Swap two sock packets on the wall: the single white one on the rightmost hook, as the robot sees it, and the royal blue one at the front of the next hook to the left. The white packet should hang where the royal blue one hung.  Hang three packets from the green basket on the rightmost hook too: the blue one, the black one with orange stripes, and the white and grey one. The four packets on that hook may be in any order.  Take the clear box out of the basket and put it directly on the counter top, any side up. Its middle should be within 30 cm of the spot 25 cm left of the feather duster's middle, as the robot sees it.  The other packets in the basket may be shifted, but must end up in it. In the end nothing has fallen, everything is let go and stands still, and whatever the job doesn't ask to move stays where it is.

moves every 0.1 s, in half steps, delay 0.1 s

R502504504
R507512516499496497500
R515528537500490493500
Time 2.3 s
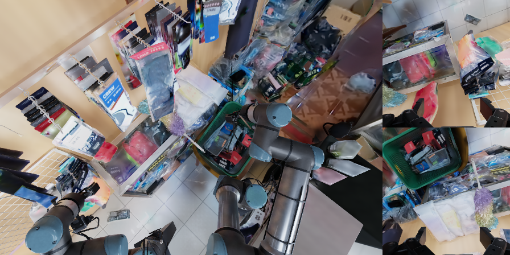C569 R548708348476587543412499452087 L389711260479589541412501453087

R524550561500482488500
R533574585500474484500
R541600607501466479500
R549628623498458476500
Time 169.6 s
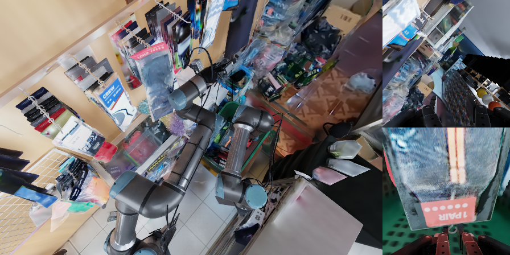C569 R614909417531591527421510560017 L543672393574505567552431449050

R531342402507514504490
R522382422505512503490
R513424447503508502490
R508456467
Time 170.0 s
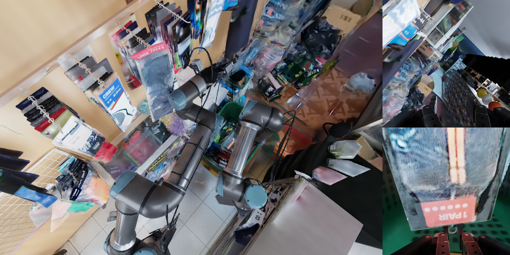C569 R618889406531591528424506565017 L543672393574505567552431449050

R504478481
R502490489
R501496494
hold
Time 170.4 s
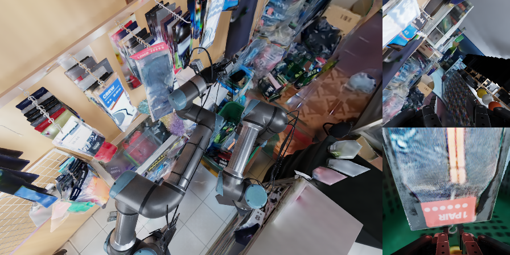C569 R619885403531591528425505566017 L543672393574505567552431449050

hold
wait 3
R498496511502498501490
R493480535502492504490
R483452574505482508490
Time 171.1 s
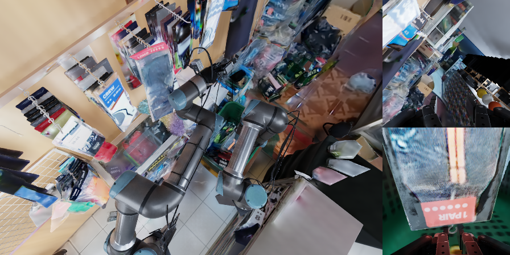C569 R619885403531591528425505566017 L543672393574505567552431449050

R473414622509470512490
R458366666514458515490
R441312705520446521490
R449338668517456518490
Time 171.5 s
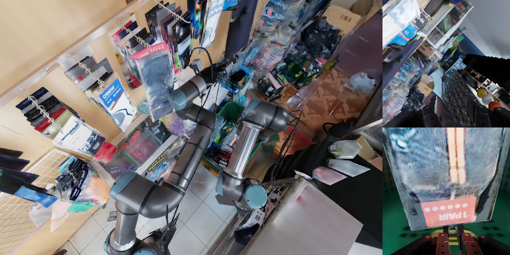C569 R616876416524591534419500558017 L543672393574505567552431449050

R436290683521448520490
R450338633515462514490
R428278653521450515490
R443324613517462510490
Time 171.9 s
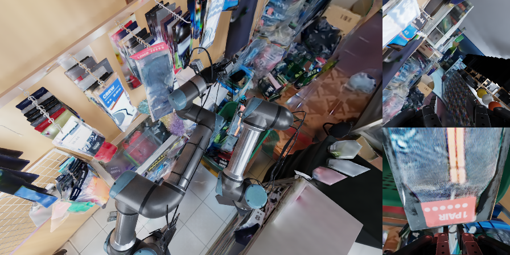C569 R610854437509589544409489540017 L543672393574505567552431449050

R418248635524448515490
R434300601519458511490
R405216613528446515490
R424274583522458511490
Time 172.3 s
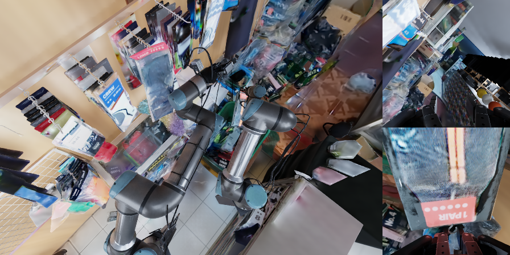C569 R602829452495585552404481521017 L543672393574505567552431449050

R394188586532444512490
R416252561524456510490
R436312541519468507490
R408238533527456509490
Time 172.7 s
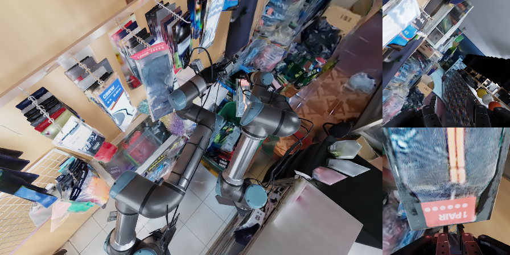C569 R591797463479578559403475499017 L543672393574505567552431449050

R427294521522466506490
R386184510533450511490
R407246502526460507490
R428306499520470505490
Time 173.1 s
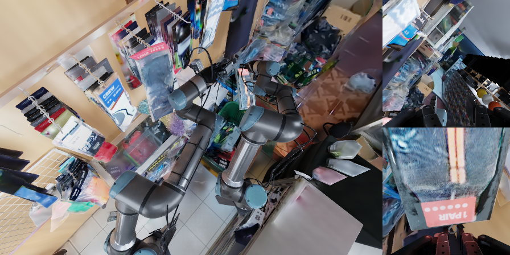C569 R581769466467571562406473481017 L543672393574505567552431449050

R400232477528460508490
R422290478523470505490
R383192446535456507490
R405254452529464506490
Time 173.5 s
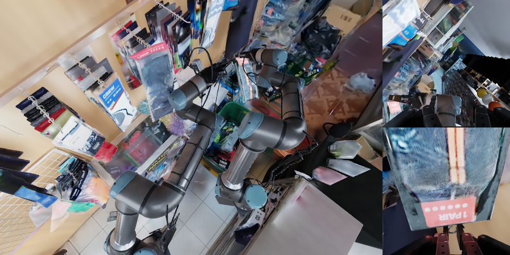C569 R571740465456564563410473465017 L543672393574505567552431449050

R427314458521472504490
R405258429529466506490
R426312441523474505490
R393236402531462507490
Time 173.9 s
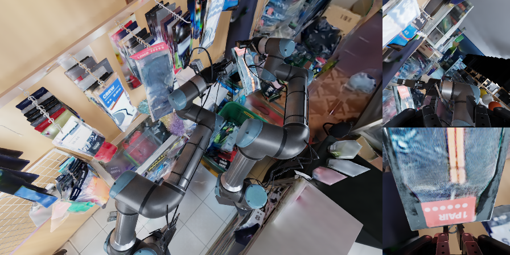C569 R561712459445555563417476450017 L543672393574505567552431449050

R414292418525470506490
R395246385531464507490
R418306408525472506490
R407280383529470506490
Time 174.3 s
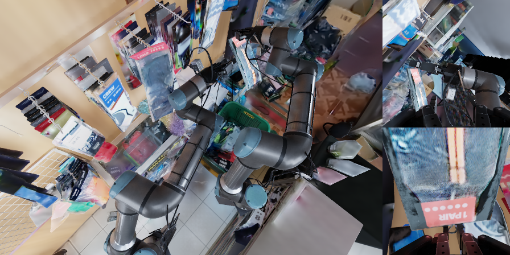C569 R549685448436547561426480436017 L543672393574505567552431449050

R405278372532470505490
R423324395526476504490
R429340396523478505490
R447380418517482503490
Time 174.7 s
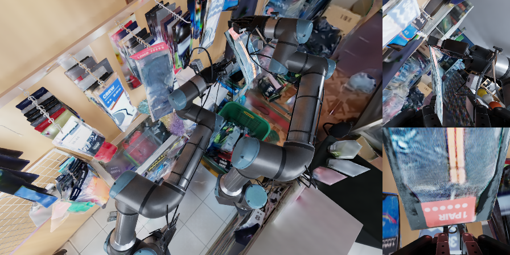C569 R539660435428538558434487426017 L543672393574505567552431449050

R463418442512488503490
R475450464506492501490
R485472479504496500490
R492486490
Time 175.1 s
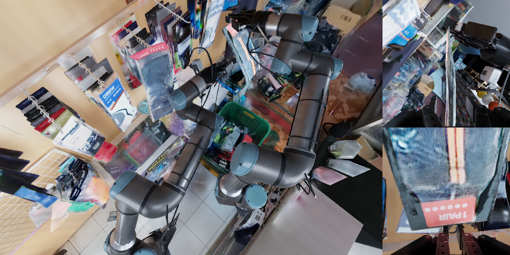C569 R534648427424534556438490422017 L543672393574505567552431449050

R494492494
R498496496
R497498498
hold
